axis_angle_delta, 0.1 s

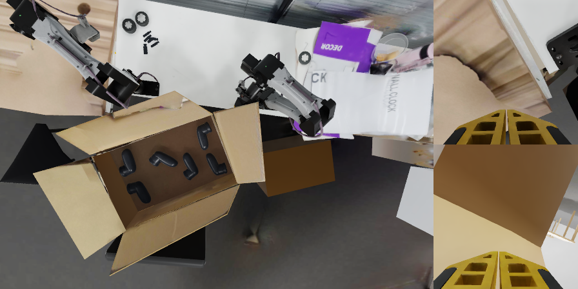R -75 -164 175, -80 43 -42, -27 -88 -39, 0. L 75 459 172, -9 14 -99, -55 -83 -6, 0. Camera -115 -35 942, -13 -7 -99, 11 -99 6

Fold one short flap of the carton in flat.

right position: -0.4 1.2 1.6; rotation: 0.84 0.37 0.39 5.4
left position: -3.6 2.3 -0.1; rotation: 0.41 0.30 0.86 7.1
